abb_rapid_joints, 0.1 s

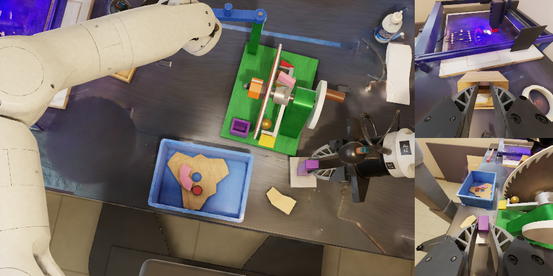R joints -46 -16 25 -104 30 0 65, 310 -159 124, -12 70 -71, 98 18 1, 18. L joints 1 -68 30 -71 -158 -44 88, 513 269 114, 15 65 -74, 98 -22 1, 24. Camera 107 1 1068, 23 4 -97, 18 -98 0
T_ROB_R: MoveAbsJ [-45.6,-15.8,24.7,-103.8,30.5,-0.3,64.8], vmax, fine, tool0;
T_ROB_R: g_MoveTo 18.0;
T_ROB_L: MoveAbsJ [1.1,-67.8,29.6,-71.3,-157.8,-43.9,87.5], vmax, fine, tool0;
T_ROB_L: g_MoveTo 24.0;

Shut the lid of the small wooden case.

T_ROB_R: g_MoveTo 0.5;
T_ROB_L: MoveAbsJ [0.2,-68.6,31.4,-71.3,-159.3,-44.3,86.8], vmax, fine, tool0;
T_ROB_L: g_MoveTo 0.0;
